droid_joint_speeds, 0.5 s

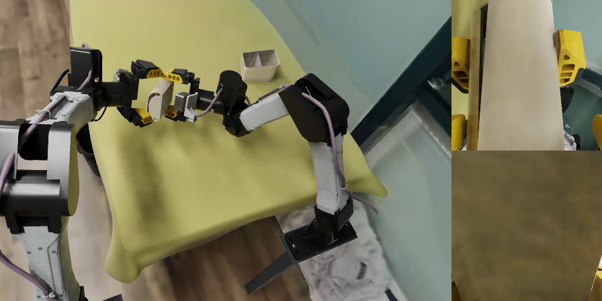R joints 21 126 64 59 -39 -62, 471 -13 134, 49 87 -3, 45 -23 87, 74. L joints -17 118 85 -5 64 -77, 433 19 175, 7 -96 -28, 39 -23 89, 94. Camera -106 176 780, 45 -36 -82, -37 -91 19

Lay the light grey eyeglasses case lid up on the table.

[0.00, 0.00, 0.00, 0.00, -0.01, 0.00, 0.26, -0.03, 0.03, 0.01, 0.05, -0.02, -0.04, 0.00]
